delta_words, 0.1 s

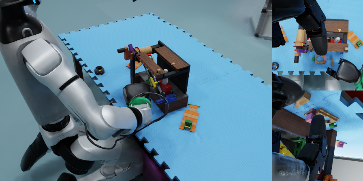R -18 617 682, 4 93 37, -38 -33 87, 31, tips 6 67 126, 2 107 119, -42 46 51. L -30 257 774, -32 67 -67, -91 -41 3, 50, tips -8 -57 130, -9 -116 125, -46 -48 60. Camera 655, 0 62 79, 100 0 0

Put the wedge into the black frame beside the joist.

R right 8 down 2 away 4 tipnear 1 ccw 3 tipright 5 close 3i500501500m500500500 L right 0 tipaway 0 open 7t500499500i500500500
